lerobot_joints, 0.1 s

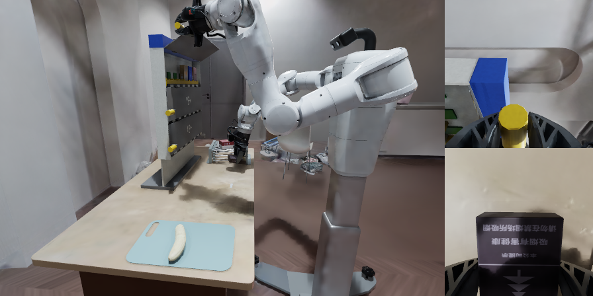R joints -1 -36 -27 -99 119 44 -37, 439 -253 64, 23 -4 -97, 34 -93 12, 55. L joints 25 -91 -94 -95 -118 14 74, 610 90 636, 87 -50 -1, 1 0 100, 20. Camera 317 903 447, 17 -95 -27, -98 -17 0
{"right_j1.pos": -1.3, "right_j2.pos": -35.7, "right_j3.pos": -27.2, "right_j4.pos": -98.7, "right_j5.pos": 119.0, "right_j6.pos": 43.6, "right_j7.pos": -37.2, "right_grip.pos": 62, "left_j1.pos": 25.4, "left_j2.pos": -91.4, "left_j3.pos": -94.4, "left_j4.pos": -95.2, "left_j5.pos": -117.5, "left_j6.pos": 14.5, "left_j7.pos": 73.9, "left_grip.pos": 23}

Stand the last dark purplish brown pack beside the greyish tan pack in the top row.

{"right_j1.pos": 1.4, "right_j2.pos": -32.0, "right_j3.pos": -30.1, "right_j4.pos": -105.4, "right_j5.pos": 108.2, "right_j6.pos": 42.7, "right_j7.pos": -34.1, "right_grip.pos": 54, "left_j1.pos": 25.4, "left_j2.pos": -91.4, "left_j3.pos": -94.4, "left_j4.pos": -95.2, "left_j5.pos": -117.5, "left_j6.pos": 14.5, "left_j7.pos": 73.9, "left_grip.pos": 18}
